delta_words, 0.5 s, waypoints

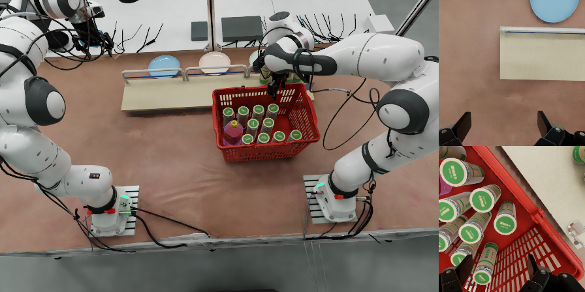R 250 888 699, 16 98 -15, 61 2 80, 77. L -535 767 811, 0 100 -9, 100 0 8, 89. Camera 1165, -2 90 44, 100 2 0

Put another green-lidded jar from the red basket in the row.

R right 11 down 73 near 150 tipaway 4 tipleft 4 close 1 L open 1
